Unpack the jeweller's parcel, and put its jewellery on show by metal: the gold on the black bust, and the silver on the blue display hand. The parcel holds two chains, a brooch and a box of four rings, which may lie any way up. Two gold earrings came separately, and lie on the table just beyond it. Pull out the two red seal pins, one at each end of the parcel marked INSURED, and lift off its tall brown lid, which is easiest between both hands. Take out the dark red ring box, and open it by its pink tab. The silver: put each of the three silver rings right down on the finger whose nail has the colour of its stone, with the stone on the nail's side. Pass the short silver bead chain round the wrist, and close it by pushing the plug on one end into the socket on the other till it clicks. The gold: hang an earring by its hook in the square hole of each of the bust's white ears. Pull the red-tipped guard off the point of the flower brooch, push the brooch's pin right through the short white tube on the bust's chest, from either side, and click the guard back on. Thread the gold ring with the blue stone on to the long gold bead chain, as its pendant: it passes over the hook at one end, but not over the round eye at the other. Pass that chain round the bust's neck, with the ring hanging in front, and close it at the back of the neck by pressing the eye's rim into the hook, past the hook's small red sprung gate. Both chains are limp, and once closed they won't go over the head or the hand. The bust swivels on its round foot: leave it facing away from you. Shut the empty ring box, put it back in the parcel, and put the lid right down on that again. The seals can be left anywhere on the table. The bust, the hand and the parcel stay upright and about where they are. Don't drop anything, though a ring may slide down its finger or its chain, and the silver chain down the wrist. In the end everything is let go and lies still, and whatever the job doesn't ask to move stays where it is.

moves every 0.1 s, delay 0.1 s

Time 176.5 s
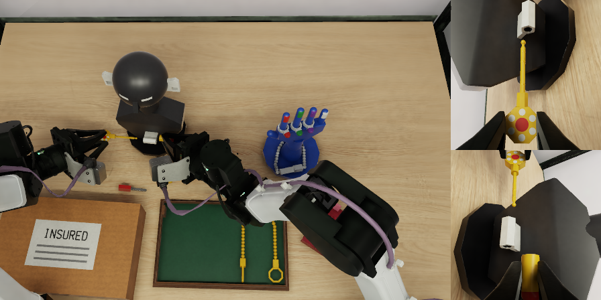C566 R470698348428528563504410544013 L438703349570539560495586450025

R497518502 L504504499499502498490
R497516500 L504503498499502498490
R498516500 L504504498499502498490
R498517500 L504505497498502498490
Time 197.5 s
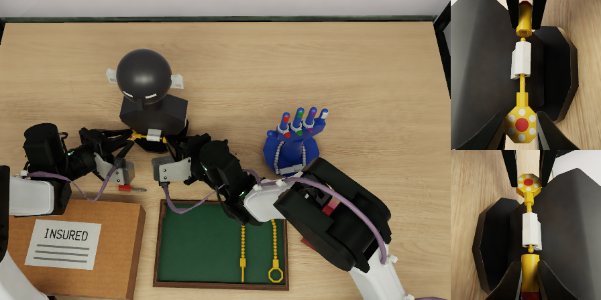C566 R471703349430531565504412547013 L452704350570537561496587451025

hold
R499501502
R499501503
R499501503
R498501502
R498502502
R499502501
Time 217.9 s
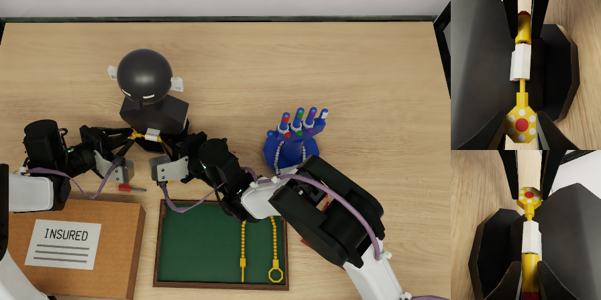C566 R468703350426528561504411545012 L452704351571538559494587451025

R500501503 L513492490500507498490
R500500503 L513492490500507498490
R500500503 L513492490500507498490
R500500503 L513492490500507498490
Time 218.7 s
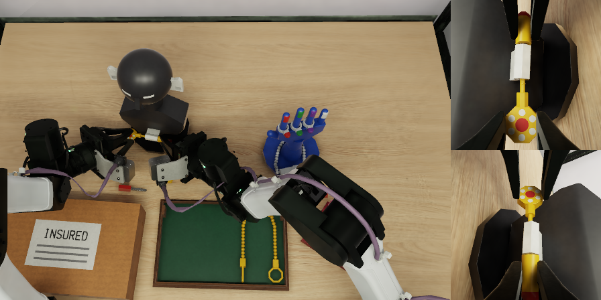C566 R468703350426529561503411546012 L452704351570540560493586450025

R501500502 L512493491501507496490
R498498501500501501490 L514494491501508496490
R496497499500499501490 L515494491500508495490
R494496497500498501490 L517494490500509495490
R491495495501497502490 L519494489500510495490
R489493493501496503490 L521494489500510495490
R487492492501495503490 L523494489500511494490
R485491490501494504490 L524494488500511494490
R482489488501493504490 L526495487500512494490
R482489488502493504490 L526494488500512494490
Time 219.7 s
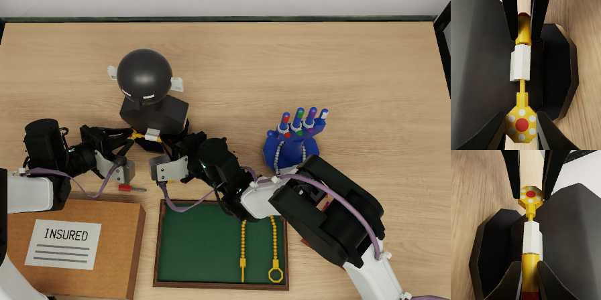C566 R468704350426529561503411546012 L452704351570540559492586450025

R480488486502492505490 L526494487500512494490
R478487485502491505490 L528495487500513493490
R478486485502490505490 L528495487500513493490
R476485483502489506490 L530495486500513493490
R476485483502489506490 L530495486500513493490
R476485483502489506490 L530495486500513493490
R476485483502490506490 L529495486500513493490
R475485483502489506490 L529495486500513493490
R476485483502489506490 L529495486500513493490
R476485483502489506490 L529495486500513493490
R476485483502489506490 L529495486500513493490
R476485483502489506490 L529495486500513493490
R482488487502492504490 L522496489500510495490
R487491490501494503490 L517497492500508496490
R488492491501494503490 L516497492500507496490
R491494493501496502490 L512498494500506497490
R494496495501497502490 L509499495500504498490
R496498496500498501490 L507499497500503498490
R498499498500499501490 L504499498500502499490
R499499498 L504499498
R500500499500501500490 L502500499
R502501499500503500490 L500500500
R502501499500505499490 L500500501
R502501499500506499490 L501500501500504499490
R502501499499508499490 L501500501499505499490
R502501499499509499490 L501501502499506498490
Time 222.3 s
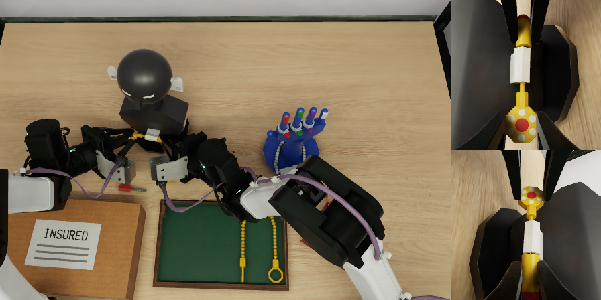C566 R468704350427529562503411546012 L452704351570541559491587451025

R502500498499510499490 L501501502499506498490
R502500498499510499490 L501501502499506497490
R503500498499510499490 L501501502499507497490
R503500498499510499490 L501501502499507496490
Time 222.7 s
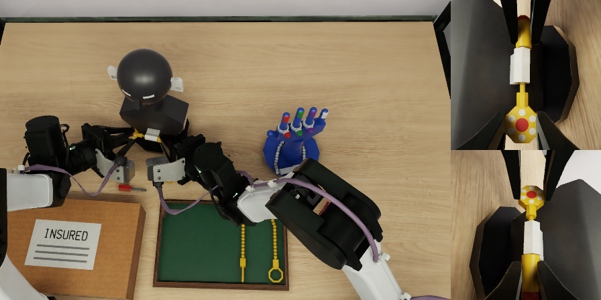C566 R468704349431529567506411545012 L452704351571541557489586451025

R503501498499508499490 L501501502499506496490
R503500498499506499490 L501501501499505496490
R502500498498505499490 L500501501499504496490
R502501498498504499490 L500501501499504496490
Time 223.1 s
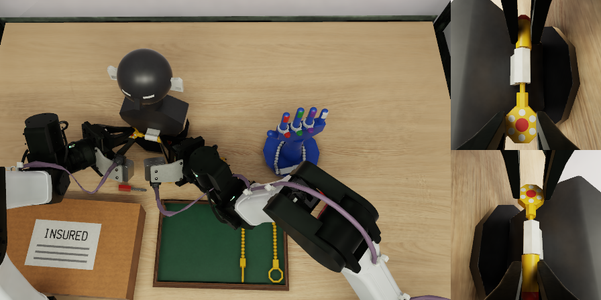C566 R468704349434529569507411545012 L452704351573541555488586451025

R502501498498504499490 L501501501499503496490
R502501499499503499490 L501501500499502498490
R503501499
R502501500
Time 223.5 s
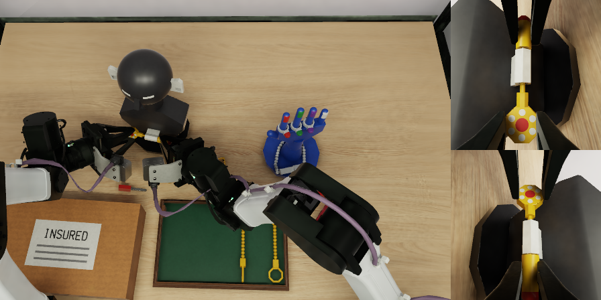C566 R468703349436530571508411545012 L452704351575539553489587451025

R502501500
R502501500
R502501500
R502501500
R502501500
hold
R502501500
R501501500
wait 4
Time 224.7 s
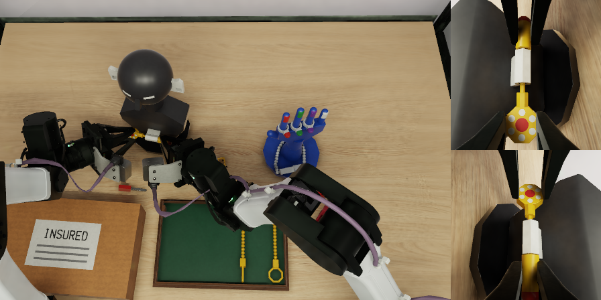C566 R468703349436530571508411545012 L453704351576539552489586451025

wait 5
R499500500 L501500500500500499490
R496499499500499500490 L503499498500501499490
R494498499500498501490 L506498497500502498490
R492497499 L508497495500503498490
R490496498500497502490 L509497494500504497490
R488495498500496502490 L512496492500506497490
R486494497501496503490 L513495491500507496490
R484493497501495503490 L515494489500508496490
R484493497501495503490 L515494490500508496490
R484493497501495503490 L515494490500507496490
R484493497501495503490 L515494490500507496490
R484493497501495503490 L515495490500507496490
R484493497501495503490 L515495490500508496490
R484493497501495503490 L515495490500507496490
R485493497501495503490 L515494490500507496490
R484493497501495503490 L515494490500507496490
R484493497501495503490 L515495490500507496490
R484492497501495503490 L515495490500507496490
R484492498501495503490 L515494489500507496490
R485491498501495503490 L514494489500507496490
R485491498501495503490 L514494488500507496490
R485491498501495503490 L514493488500507496490
R485491498501495503490 L514493488500507496490
R485491498501495503490 L514493487500507496490
R485491498501495503490 L514493487500507496490
R484491498501495503490 L514492487500507496490
R485491498501495503490 L514493487500507496490
R485491498501495503490 L514493487500507496490
R485491498501495503490 L514493487500507496490
R485491498501495503490 L514493487500507496490
R484491498501495503490 L514493487500507496490
R484491498501495503490 L514493487500507496490
R485491498501495503490 L514493487500507496490
R485491498501495503490 L514493487500507496490
R485491498501495503490 L514493487500507496490
R485491498501495503490 L514493487500507496490
R484491497499495504490 L515493487501508495490
R483491497497495504490 L515494488502508495490
R482491497495495505490 L515494488504508495490
R482491496493494506490 L516495488505509494490
R482490496492494506490 L516495488506509494490
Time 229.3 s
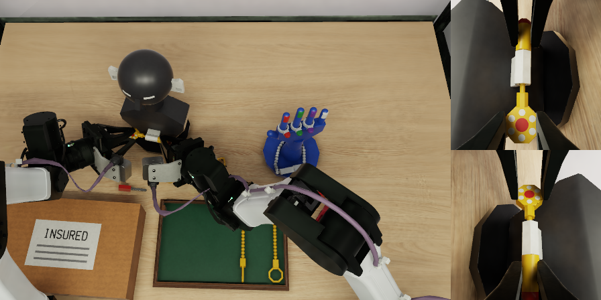C566 R468703349437531571509412547012 L453704351576538552490587451025

R482490496492493506490 L516494488507509494490
R481489495492493506490 L516494487507509495490
R481488495491492507490 L516494486507508495490
R480488495491492507490 L516494486507509495490
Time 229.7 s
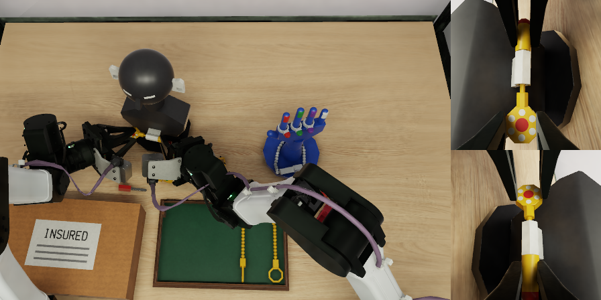C566 R468703349437534570511415552012 L453704351577535553491589455025

R480487495491491507490 L516494486507509495490
R480487495491491508490 L516494485507509495490
R479486495491491508490 L516494485507509495490
R479486495493491508490 L516494485506509496490
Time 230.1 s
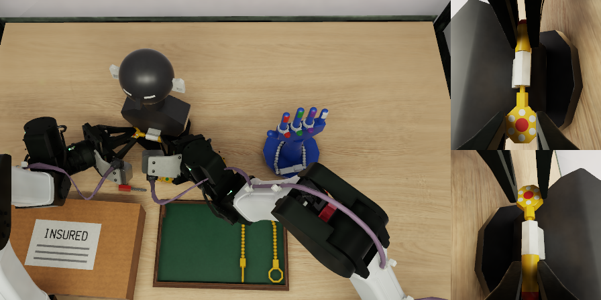C566 R468703349437539567513420559012 L453704352578532555492591459025

R479486495496491507490 L516494485505509496490
R479486495498492507490 L516494485504509497490
R479486495499492506490 L516494485504509497490
R479486495499492506490 L516494485503509497490
